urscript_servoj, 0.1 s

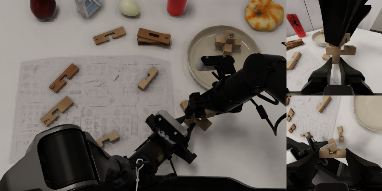R joints 26 96 -58 25 51 -7, 259 -108 121, -4 36 -93, 28 -89 -36, 69. L joints -71 124 -43 -29 -56 10, 249 -82 53, 68 -62 -40, -67 -74 0, 19. Camera -1 26 859, 37 0 -93, 4 -100 1
servoj([0.4469, 1.6687, -1.0131, 0.4433, 0.8949, -0.1298]) # right
rq_move(79) # right
servoj([-1.2366, 2.1700, -0.7558, -0.5115, -0.9840, 0.1692]) # left
rq_move(207) # left

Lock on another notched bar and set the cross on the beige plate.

servoj([0.4107, 1.6898, -1.0301, 0.4563, 0.9158, -0.2110]) # right
rq_move(110) # right
servoj([-1.2364, 2.1708, -0.7565, -0.5118, -0.9840, 0.1691]) # left
rq_move(241) # left
